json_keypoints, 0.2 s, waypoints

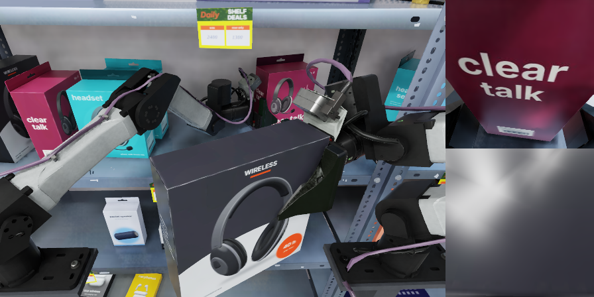R 26 -89 155, -46 89 -8, 89 46 -2, 62. L 530 -180 47, 44 -90 0, -90 -44 0, 86. Camera -256 -4 424, 84 -3 -55, -3 -100 1
{"right": {"points": [80.2, -195.0, 164.5, -10.8, -107.1, 155.9, 61.8, -70.0, 154.3]}, "left": {"points": [477.1, -71.8, 47.3, 482.0, -202.9, 47.3, 577.2, -156.6, 46.8]}}

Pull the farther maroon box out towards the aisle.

{"right": {"points": [80.2, -195.0, 164.5, 7.5, -97.8, 155.5, 43.5, -79.3, 154.7]}, "left": {"points": [475.0, -74.3, 44.0, 480.6, -205.5, 41.6, 576.3, -157.9, 40.4]}}
